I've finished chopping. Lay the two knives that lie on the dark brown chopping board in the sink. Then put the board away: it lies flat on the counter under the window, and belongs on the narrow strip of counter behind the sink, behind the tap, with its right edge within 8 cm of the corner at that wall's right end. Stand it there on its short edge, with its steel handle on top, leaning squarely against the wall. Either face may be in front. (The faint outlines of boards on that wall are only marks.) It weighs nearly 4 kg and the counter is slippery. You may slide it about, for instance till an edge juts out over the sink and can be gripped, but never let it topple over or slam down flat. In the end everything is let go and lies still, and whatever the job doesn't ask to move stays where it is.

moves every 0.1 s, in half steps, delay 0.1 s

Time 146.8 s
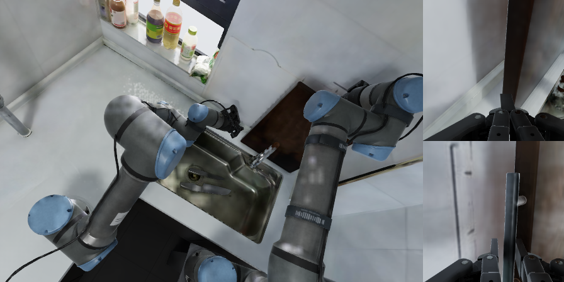C560 R655623367529580553463560429019 L604722384586550514517499401000

R511500519 L409456487
R512500521 L407456483
R512500523 L407454482
R512500523 L406454480
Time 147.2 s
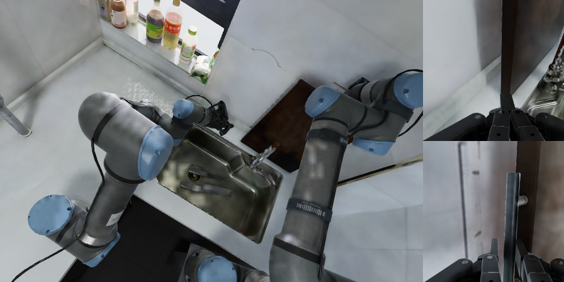C560 R658624370529580553463560429019 L588714381586550514517499401000

R512502523 L406454480
R513500525 L408454479
R512502521 L422460483
R510500518 L434466487
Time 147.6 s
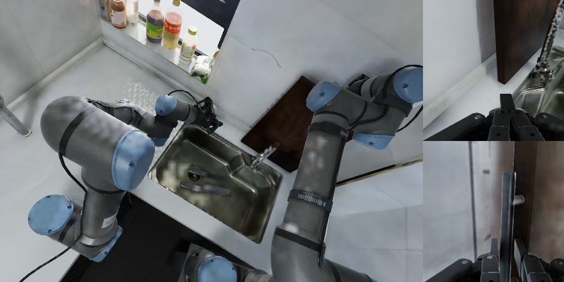C560 R660624375529580553463560429019 L572706377586549514517499401000

R506504511 L464482494
R505504509 L483492500
R501504504
R501502502
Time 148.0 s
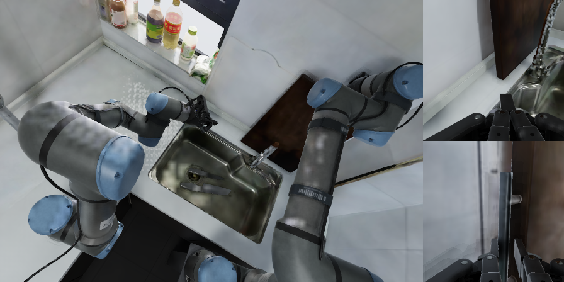C560 R661624377529580553463560429019 L567704376586549514517500401000

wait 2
R500500500
R500496500
R500492500
R500490500
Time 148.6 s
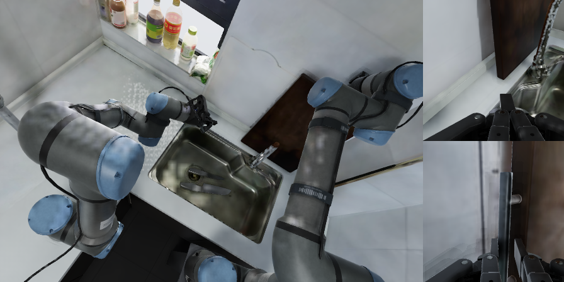C560 R661623377529580553463560429019 L567704376586549515517500401000

R500490500
R500488500
R500488500
R500486500
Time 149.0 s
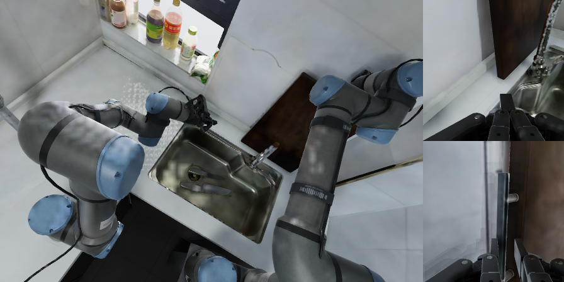C560 R661621376529580553463560429019 L567704376586549515517500401000

R500484500
R500482500
R495476493
R493470486
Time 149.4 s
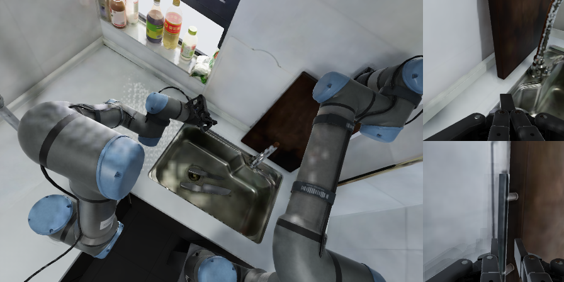C560 R661618376529580553463560429019 L567704376586549515517500401000

R478464461
R468460443
R456470422
R454480416
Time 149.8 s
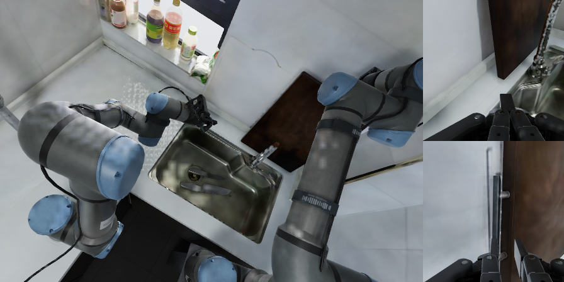C560 R656612367529580553463560429019 L567704376586549515517500401000

R452488411
R453488413
R460490427
R466490440
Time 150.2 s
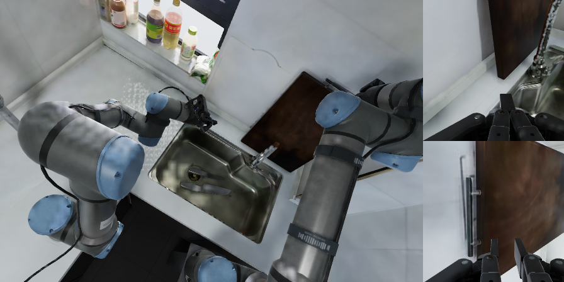C560 R648610352529580553463560429019 L567704376586549515517500401000

R481494469
R491498486
hold
hold
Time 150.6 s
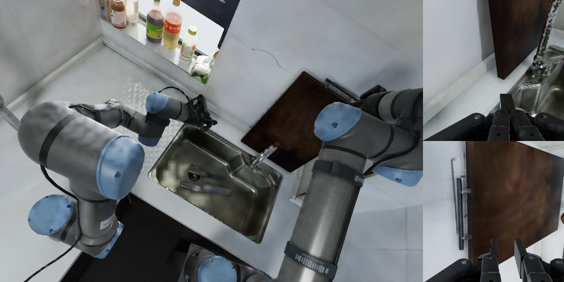C560 R646609348529580553463560429019 L567704376586549515517500401000

hold
hold
hold
hold
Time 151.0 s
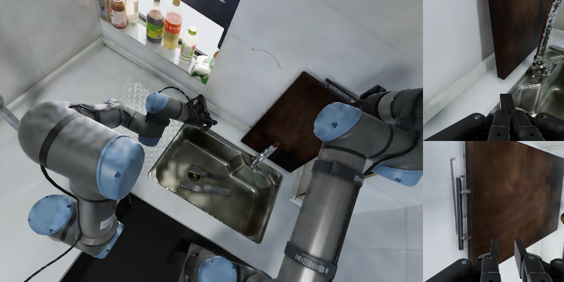C560 R646609348529580553463560429019 L567704376586549515517500401000

hold
hold
hold
hold
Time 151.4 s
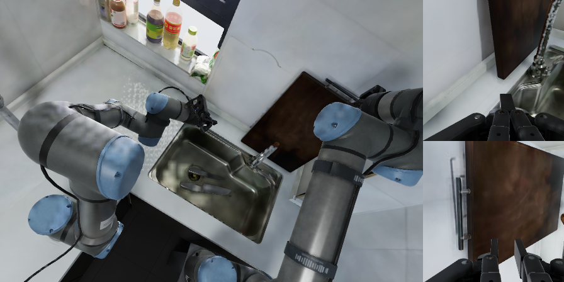C560 R646609348529580553463560429019 L567704376586549515517500401000

hold
hold
hold
hold
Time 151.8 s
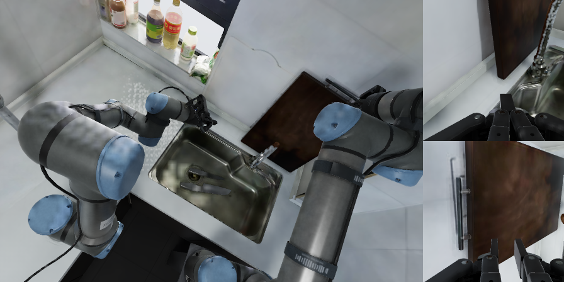C560 R646609348529580553463560429019 L567704376586549515517500401000

done
